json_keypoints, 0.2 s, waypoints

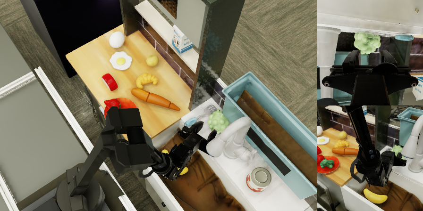R 340 -39 188, 93 24 -26, -27 96 -8, 32. Camera 45 -243 993, 27 37 -89, 81 -59 0
{"arm": {"points": [227.9, -68.3, 219.1, 346.9, -64.0, 189.5, 333.0, -14.4, 185.6]}}

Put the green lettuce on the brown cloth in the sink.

{"arm": {"points": [224.4, -55.8, 215.7, 344.5, -69.9, 185.2, 331.7, -2.9, 180.3]}}
